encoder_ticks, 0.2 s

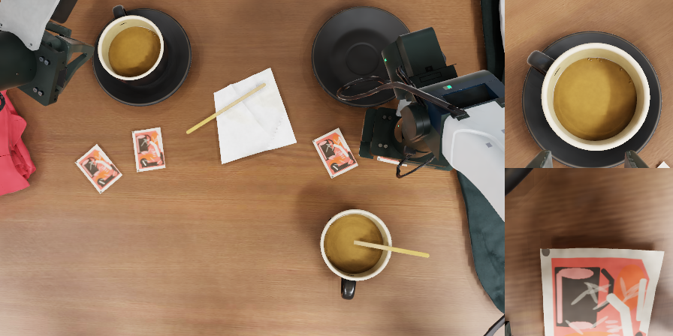R joints 16 122 82 -50 0 26, 367 -138 17, -1 0 -100, -16 -99 1, 78. L joints 13 112 96 -50 24 41, 466 288 182, 47 -32 -82, -54 -84 2, 33. Camera 265 32 718, 10 7 -99, 1 -100 -6
2230,3440,2978,1477,2048,2340,78,2193,3318,3141,1479,2321,2510,33

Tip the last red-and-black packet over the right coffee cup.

2226,3447,2973,1492,2053,2346,78,2193,3318,3141,1479,2321,2510,34
